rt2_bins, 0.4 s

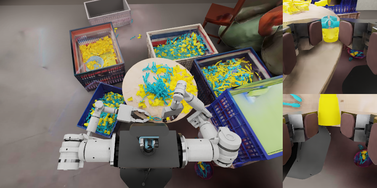R 314 -203 35, -2 -1 -100, 22 -98 0, 33. L 339 -24 19, -14 -97 -17, -99 14 0, 28. Camera -102 27 1354, 46 1 -89, 0 -100 -1

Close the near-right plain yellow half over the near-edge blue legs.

0 134 163 146 128 134 206 173 128 128 128 128 128 128 186
